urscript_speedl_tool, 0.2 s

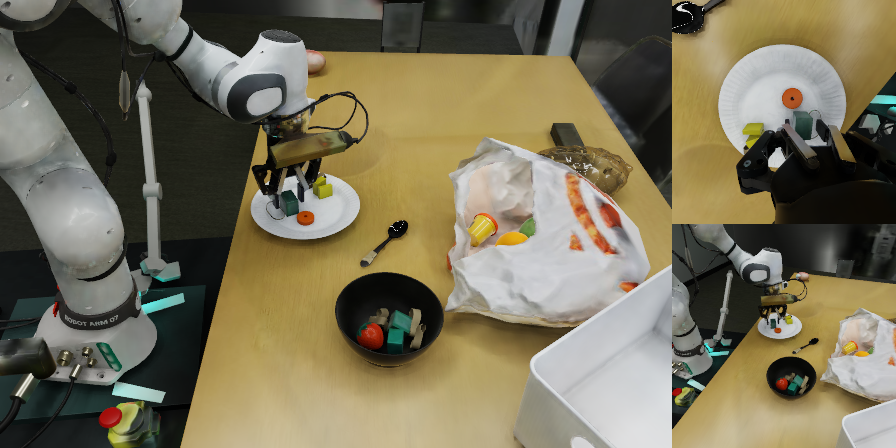R -93 720 922, -2 100 -3, -90 -3 -44, 52. Camera 752, 0 65 76, 100 -1 0

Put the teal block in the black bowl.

speedl(in_tool([0.000, -0.001, -0.006, 0.00, 0.00, -0.01]), a=5)
rq_move(150)
